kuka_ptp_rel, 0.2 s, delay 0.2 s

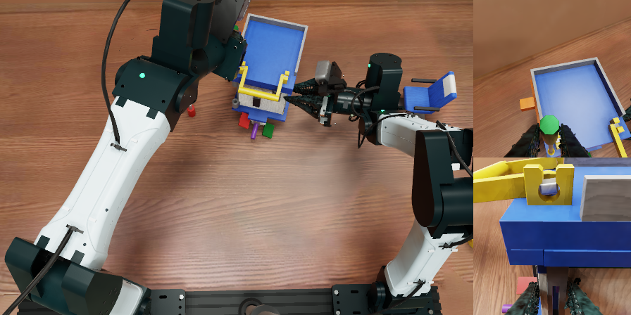R joints 2 113 57 26 -71 -30, 418 -82 143, 26 95 -17, 97 -26 1, 17. L joints -23 94 93 -34 6 4, 433 42 330, 71 -42 -56, -51 -86 0, 11. Camera 18 46 899, 33 -1 -95, -3 -100 0

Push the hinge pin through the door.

R: GRIP(15.3)
L: PTP_REL {A1 0.01, A2 -0.50, A3 -4.14, A4 3.63, A5 0.01, A6 0.01}
L: GRIP(0.0)
